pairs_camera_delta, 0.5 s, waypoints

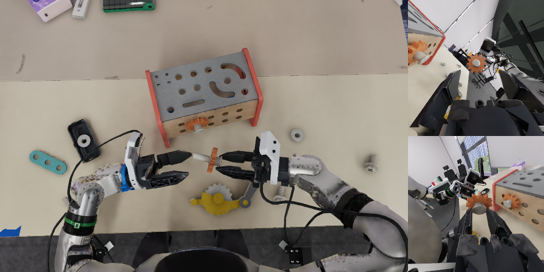R 38 54 671, -97 -9 21, 20 -79 57, 24. L -38 58 673, 96 -21 -17, -6 45 -89, 70. Camera 847, 1 -26 -97

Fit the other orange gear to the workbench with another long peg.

R: position x=+2 y=+0 z=+1 rotation rx=-0.3 ry=+0.1 rz=+0.3 grip=-24 | L: position x=-53 y=-1 z=-32 rotation rx=+3.2 ry=-13.2 rz=-4.3 grip=+1
